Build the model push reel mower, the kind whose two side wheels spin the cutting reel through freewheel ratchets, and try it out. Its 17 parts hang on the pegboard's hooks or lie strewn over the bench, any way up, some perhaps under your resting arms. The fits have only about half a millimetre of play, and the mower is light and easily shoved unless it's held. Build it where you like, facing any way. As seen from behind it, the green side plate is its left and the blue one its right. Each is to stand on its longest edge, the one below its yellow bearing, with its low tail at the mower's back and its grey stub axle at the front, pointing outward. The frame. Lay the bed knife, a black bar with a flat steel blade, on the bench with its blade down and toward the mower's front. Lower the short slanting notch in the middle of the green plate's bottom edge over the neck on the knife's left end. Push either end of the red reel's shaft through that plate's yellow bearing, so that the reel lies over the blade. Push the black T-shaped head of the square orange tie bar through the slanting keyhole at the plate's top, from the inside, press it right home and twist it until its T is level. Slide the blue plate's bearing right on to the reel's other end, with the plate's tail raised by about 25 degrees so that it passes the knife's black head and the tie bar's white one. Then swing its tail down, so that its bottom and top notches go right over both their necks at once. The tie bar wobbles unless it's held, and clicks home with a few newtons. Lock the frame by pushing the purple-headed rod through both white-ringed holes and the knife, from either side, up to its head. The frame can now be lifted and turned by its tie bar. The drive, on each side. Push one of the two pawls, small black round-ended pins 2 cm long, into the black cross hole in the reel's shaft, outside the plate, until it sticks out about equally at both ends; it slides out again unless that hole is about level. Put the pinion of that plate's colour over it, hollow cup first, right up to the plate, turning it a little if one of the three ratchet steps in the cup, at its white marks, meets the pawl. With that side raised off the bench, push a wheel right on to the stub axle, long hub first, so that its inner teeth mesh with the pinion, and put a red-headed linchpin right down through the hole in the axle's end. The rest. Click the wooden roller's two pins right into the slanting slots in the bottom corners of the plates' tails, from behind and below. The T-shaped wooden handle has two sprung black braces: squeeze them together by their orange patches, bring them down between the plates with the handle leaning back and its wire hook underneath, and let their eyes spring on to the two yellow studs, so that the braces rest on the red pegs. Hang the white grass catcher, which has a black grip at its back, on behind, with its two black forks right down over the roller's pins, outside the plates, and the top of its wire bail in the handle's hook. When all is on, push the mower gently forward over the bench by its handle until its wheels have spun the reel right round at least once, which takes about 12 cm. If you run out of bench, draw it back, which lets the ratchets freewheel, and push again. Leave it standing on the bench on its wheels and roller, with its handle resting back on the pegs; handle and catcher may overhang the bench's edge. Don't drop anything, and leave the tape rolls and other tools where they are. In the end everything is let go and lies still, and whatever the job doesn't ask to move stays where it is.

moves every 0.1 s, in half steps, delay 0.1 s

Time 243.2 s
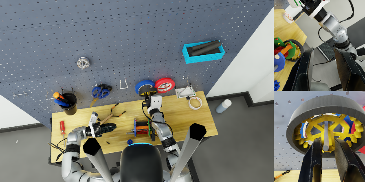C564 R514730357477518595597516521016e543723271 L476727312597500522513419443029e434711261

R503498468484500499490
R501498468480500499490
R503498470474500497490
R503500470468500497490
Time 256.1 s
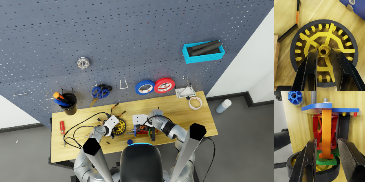C564 R508763320467594494496505600028e548705289 L472776325547577542568499426022e443717267

R488534495 L479454481
R496528496 L481448475500512504500
R498520494 L483458473500524510500
R498512494498498500473 L483476473497532516500
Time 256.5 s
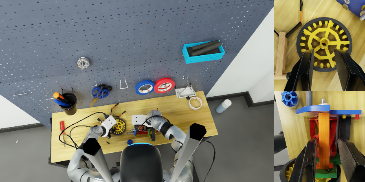C564 R506767320466594495498505600028e545707289 L469769322547579540564501423028e438714264

R496508492498498500473 L487492471497538520500
R498506494500498500486 L487498475497540522500
R498506492498498500488 L483500477499540524500
R498506492498498500488 L483502477499540524500
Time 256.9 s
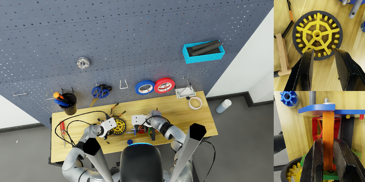C564 R506767320466594494497505600014e545707289 L467767318546584529545506411028e435710265

R498506492498500500488 L483504477499540524500
R498506494 L481504479499540524500
R498506494 L479506479499540524500
R500506494 L479510477497540524500
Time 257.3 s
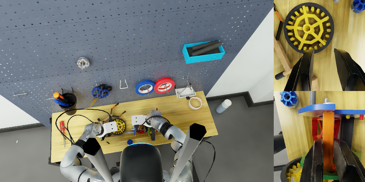C564 R506767320466594495497505600014e545707289 L465767314540590517520510403028e434707267

R500506494 L479510477497540524500
R500504494 L477512477499540526500
R500504494 L475514479499538526500
R500506494 L477516479499540526500
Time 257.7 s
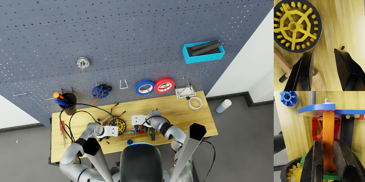C564 R506767320466594495497505600014e545707289 L463768310531595507494510401028e434705269

R500504494 L479516479499540524500
R500504494 L477518479499540524500
R500504494 L477520479497538524500
R500506494 L477522479497538526500
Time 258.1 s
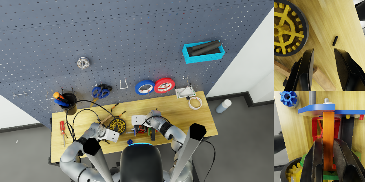C564 R506767320466594495497505600014e545707289 L461771306519598501468507405028e434704270

R500506494 L479522481497538524500
R500504494 L483518485499526518500
R500504494 L486516493500514510500
R500504494 L488518495500506506500
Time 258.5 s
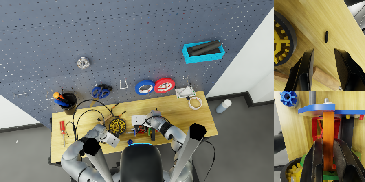C564 R506767320466594495497505600014e545707289 L459774304507600497449501414028e435704272

R500504494 L492520496500504504500
R500506494 L490520498500504506500
R500506494 L490520496500504506500
R500504494 L490520496498504506500
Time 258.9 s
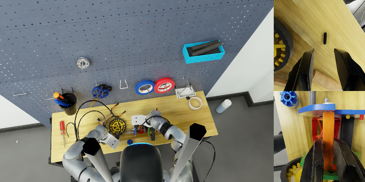C564 R506767320466594495497505600013e545707289 L458776303505600497446500416028e436705272

R500504494 L490514500
R500504494 L490508498
R500504494 L490504502
R500506494 L492502502
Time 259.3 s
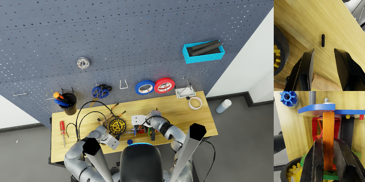C564 R506767320466594495497505600013e545707289 L458778302503600496444498417028e437706273

R500504494 L492502500
R500504494 L494502500
R500504494 L494502500
R500504494 L494502500
R500506494 L496500500
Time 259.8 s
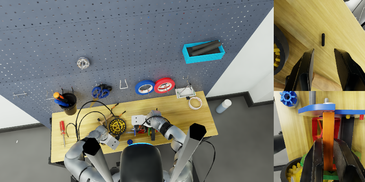C564 R506767320466594495497505600013e545707289 L458779303503600496444499417028e437706273

R500506494
R500504494
R500504494
R500504494
R500504494
R500504494 L502508500500500498492
R500504494 L504514500500500498492
R500504494 L502516500500500500495
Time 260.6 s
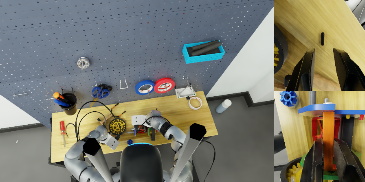C564 R506767320466594495497505600013e545707289 L457779303503600496445499417023e437706273

R500504494 L504516498
R500504494 L502518498
R500504496 L504518498
R500504496 L502512498
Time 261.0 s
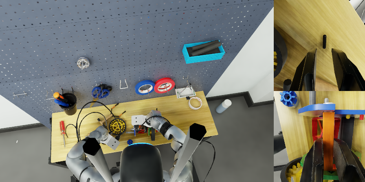C564 R506767320466594495497505600013e545707289 L458782303503600497445499417020e439708273

R500506494 L500508498
R500504494 L500506496
R500504496 L502508496
R500504494 L504506496500502500480
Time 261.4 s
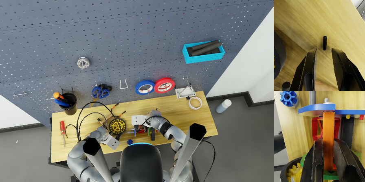C564 R506767320466594495497505600013e545707289 L458783303503600497445499417020e439708273

R500504496 L502504498500502500480
R500504496 L502504498500502500492
R500504496 L502502498
R500504494
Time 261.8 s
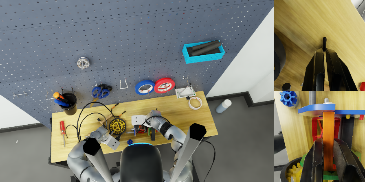C564 R506767320466594495497505600013e545707289 L458783303503600497444499417004e440709273

R502504494 L502502498
R500504494
R500504496
R500504496
R500504494
R500504496
R500504494
R502504494
R500504496
R500504496
R500504496
R500504496
R502504496
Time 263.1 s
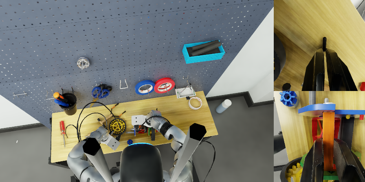C564 R506767320466594495497505600013e545707289 L458783303503600497444499417004e440709273

R502504496
R500504494 L502502498498500500514
R500504494 L502502498500500500508
R500504494
R500504494
R500504494
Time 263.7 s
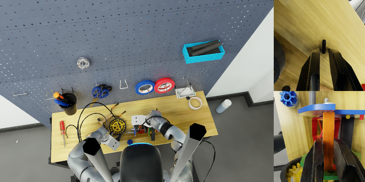C564 R506767320466594495497505600013e545707289 L458783302503600497444499417011e440709273

R500504496
R500504496 L500500500
R500504494 L502502498
R502504494 L502502498500500500489
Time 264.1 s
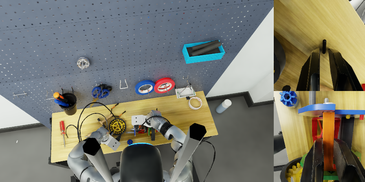C564 R506767320466594495497505600013e545707289 L458783303503600497444499417011e440709273

R500504494 L502502500500500500489
R500504494
R500504496
R500504494
R500504494
R500504494
R500504494
R500504494
R500504494
R500504494
R500504496
R500504496
R500504494
R502504494
R500504494
R500504494
R500504494
R500492496 L510478504506502494498
R500480494 L520456511511504488498
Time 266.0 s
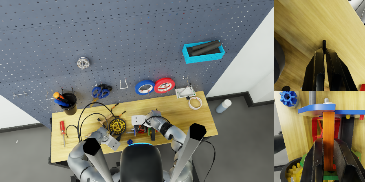C564 R506767320466594495497504600013e545707289 L458783303503600497444499417004e439709273

R500468496502492502490 L539446518521508477498
R500456502504486504490 L547450524527510473498
R496460506510474506490 L553456526531510469498
R492466508514466509490 L553460528534512467498
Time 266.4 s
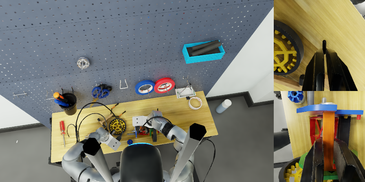C564 R508765318467594492493506600013e548706288 L464776305514599509441516420004e435706270

R493470512520460511490 L545466528533512469498
R495472514520458511490 L543470526533514469498
R495472514520456511490 L543476524533514469498
R496474510518456511490 L539480522533512469498
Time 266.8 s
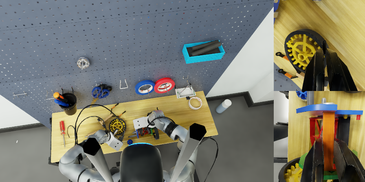C564 R508763317464593491472498596013e551704288 L472771310533591526442541430004e433705268

R499474514520458509490 L539482522533512471498
R497472514520458509490 L539484526533512471498
R497472514520458511490 L549484530533512471498
R497474514520460511490 L549488532531510471498
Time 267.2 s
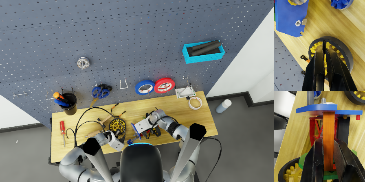C564 R509761316463592489447489584013e553703288 L480769315553574541448567447004e434708266

R497476516516474509490 L531492521521506481498
R495478518512488507490 L529494517517506485498
R495480518508496504490 L527492517517506487498
R495480520508498502490 L531492517517508485498
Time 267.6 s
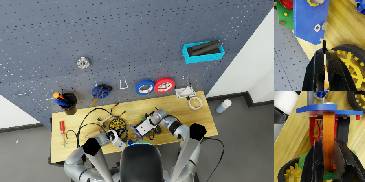C564 R509761316462592488438485577013e553703288 L486768318561563547454577456004e437710267

R495480520508500502490 L525494517515506489498
R495480520506500504490 L514496511508504494498
R493484514504500504490 L512496503506502496498
R496488510 L514494499504504496498
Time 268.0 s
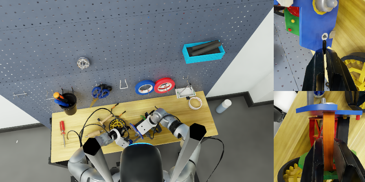C564 R509760318462592489438483576013e553702289 L490767320566556550458583464004e440713269

R496492504 L518494497504502494498
R498496500 L520496495504502494498
L518496495506502494498
L518496495504504494498
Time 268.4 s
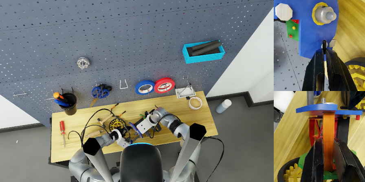C564 R508758318460591490438482576013e553702289 L493767320568552551460585467004e441713269

L512498495
L506498496
hold
hold
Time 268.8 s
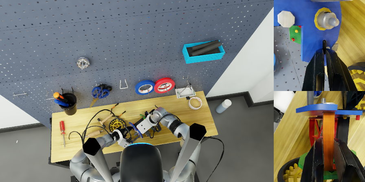C564 R508758318460591490438482576013e553702289 L494766320570550551461586468004e441714269

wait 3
L502500494
L502502490496500498498
L503506488494498496497
L501506488494498496497
L502504490
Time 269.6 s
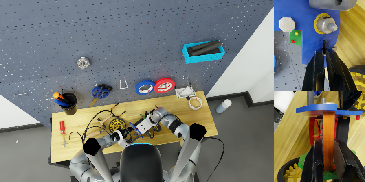C564 R508758318460591490438482576013e553702289 L495767318570550550461586467004e441714268

L504502492
L504500492
L504500494
L504500494
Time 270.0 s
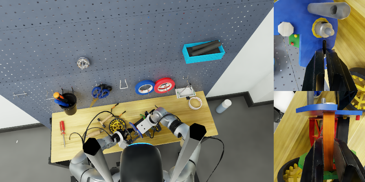C564 R508758318460591490438482576013e553702289 L495767317571550549463586466004e441714268

hold
hold
hold
hold
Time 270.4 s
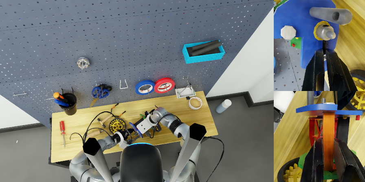C564 R508758318460591490438482576013e553702289 L496767317571550550463587466004e441715267

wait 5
L500500498
L502500496
L504500494
L504500494
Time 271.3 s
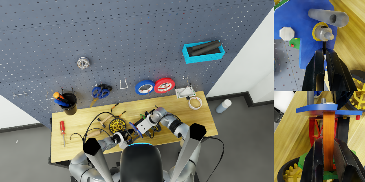C564 R508758318460591490438482576013e553702289 L496767316571550550463586465004e441715267

L506500492
L504500496
hold
hold
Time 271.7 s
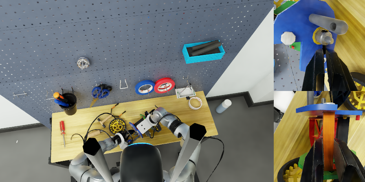C564 R509758318461591490438482576013e553702289 L497767315571550550464586465004e441715266

hold
L502500496
L504500494
L504500492
L504500494
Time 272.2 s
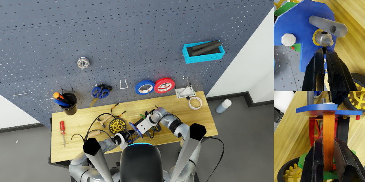C564 R509758318461591490438482576013e553702289 L497767315571550550464586465004e441715266

L504498496500500500514
L502500498500500500507
hold
hold
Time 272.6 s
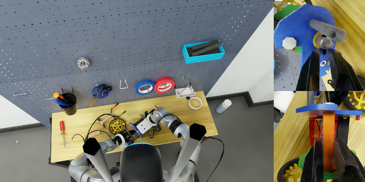C564 R509758318461591490438482576013e553702289 L498767314571550550464586465011e441715265

hold
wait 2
L496500504
L492500510
L494500510
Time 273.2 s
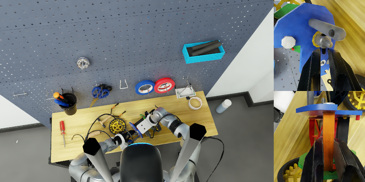C564 R509758318461591490438482576013e553702289 L497767314571550550464586465010e441715266

L491498514
L491496516
L493496514
L498494510500500498490
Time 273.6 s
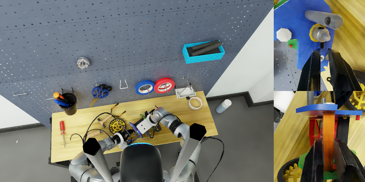C564 R509758318461591490438482576013e553702289 L495768316570551550462586465010e441715266

L502494506500500498490
L504494506
L502494506
L502494506
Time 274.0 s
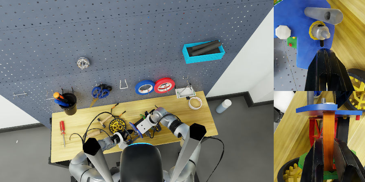C564 R509758318461591490438482576013e553702289 L495768316570551549462586465000e441715267

L504496502
L502496502
hold
hold
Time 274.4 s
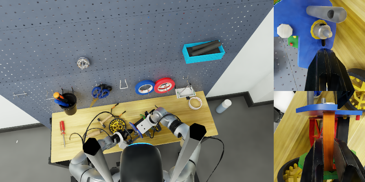C564 R509758318461591490438482576013e553702289 L495767316571550550463586465000e441715267

hold
L504500502
L506500502
L506502498
L502502494
L504502492
L507504488
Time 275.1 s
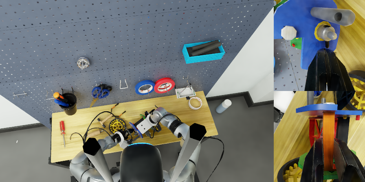C564 R509758318461591490438482576013e553702289 L497767317571549550464587466000e441715267

L503506488
L505506486
L503504488
L500506492
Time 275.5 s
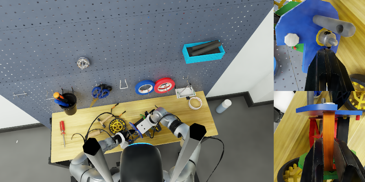C564 R509758318461591490438482576013e553702289 L498766316571549550465587465000e441715267

L498506494
L496506494
L496506494
L496506494
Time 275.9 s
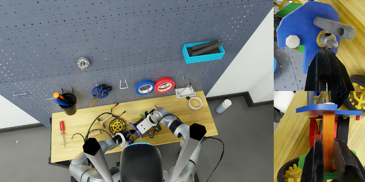C564 R509758318461591490438482576013e553702289 L498766315571549550465587465000e441715266

L496506496
L498504498
hold
hold
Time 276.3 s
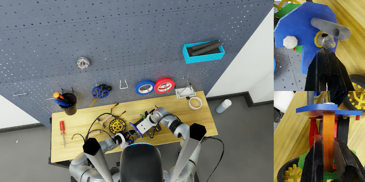C564 R509758318461591490438482576013e553702289 L498767315571550550464586465000e441715266

L484496499500500500514
L472492501500500500512
L470488503500500500508
L480484501500500496509
L484484501498500496509
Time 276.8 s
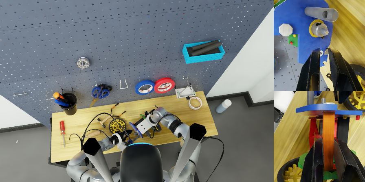C564 R509758318461591490438482576013e553702289 L492766315570552549461586466015e438713265

L486484501498498496505
L488486501
L490486502
L488488501
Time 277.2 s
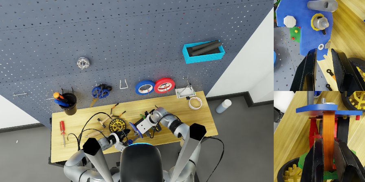C564 R509758318461591490438482576013e553702289 L490765314570552549461585465020e436711265

L488488501
L492490504
L498492502
L500494502
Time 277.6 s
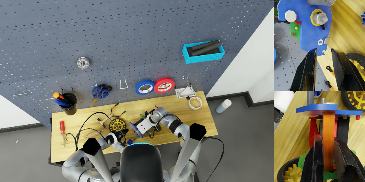C564 R509758318461591490438482576013e553702289 L488764314570552549461585465020e435710264

L500494504
L500494504
L500494504
L500496504
